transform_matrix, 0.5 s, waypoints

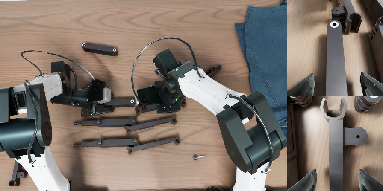R 309 -14 28, -5 33 -94, 98 18 1, 46. L 321 146 25, 1 -81 -59, -100 -1 0, 53. Camera 30 19 907, 34 1 -94, -2 -100 -2
right matrix: -0.168 0.984 -0.051 0.309 0.927 0.175 0.332 -0.014 0.336 0.009 -0.942 0.028; gripper: 0.046
left matrix: 0.012 -1.000 0.009 0.321 -0.589 -0.014 -0.808 0.146 0.808 0.004 -0.589 0.025; gripper: 0.053

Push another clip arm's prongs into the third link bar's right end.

right matrix: -0.164 0.985 -0.054 0.308 0.927 0.172 0.332 -0.014 0.336 0.005 -0.942 0.026; gripper: 0.014
left matrix: 0.016 -1.000 0.008 0.321 -0.589 -0.016 -0.808 0.145 0.808 0.008 -0.589 0.025; gripper: 0.021
